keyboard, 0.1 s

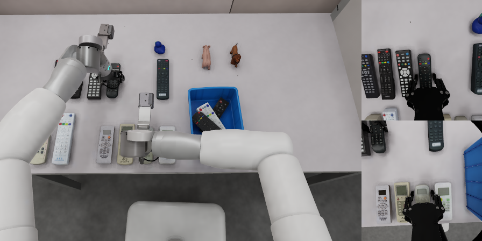R -87 829 268, -3 91 41, 100 3 1, 58. L -221 825 478, -1 97 26, 100 1 1, 50. Camera 849, 3 93 36, 100 -3 0

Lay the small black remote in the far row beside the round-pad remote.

R> d1 r9 s2 z7 L> a1 r7 z7
